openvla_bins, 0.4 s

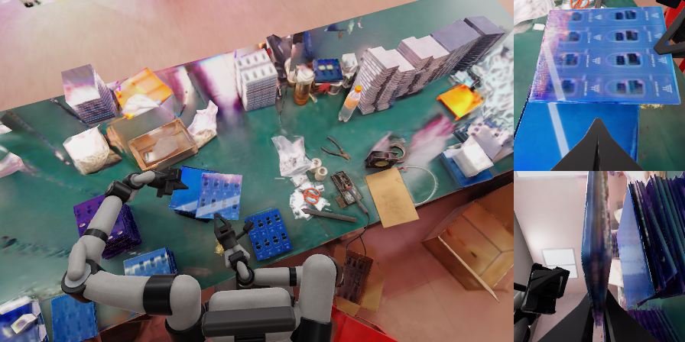R -150 171 1125, -45 -80 39, -1 44 90, 7. L -264 62 1106, 74 28 61, -3 92 -38, 0. Camera 1354, 0 -38 -92

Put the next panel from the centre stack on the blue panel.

167 132 128 128 125 119 0 128 128 128 128 128 128 0
